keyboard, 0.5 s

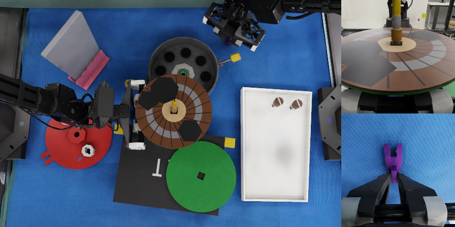R 143 768 372, 0 100 3, 84 1 -54, 7. L -9 655 141, 100 -1 0, 0 -1 -100, 7. Camera 792, -2 98 21, 100 2 0

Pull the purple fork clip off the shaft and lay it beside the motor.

R> d1 s1 x7 L> x7
